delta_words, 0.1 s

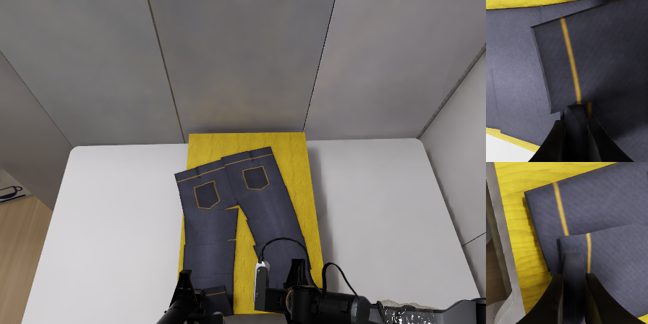R 111 825 150, 1 97 24, 5 -24 97, 12. L -103 808 150, 19 81 56, -1 57 -82, 12. Camera 941, 0 85 53, 100 0 0

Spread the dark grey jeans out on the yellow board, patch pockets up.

R right 6 down 6 near 3 ccw 1 tipright 1 close 12 L left 3 down 2 away 5 tipaway 1 ccw 1 tipleft 1 close 12
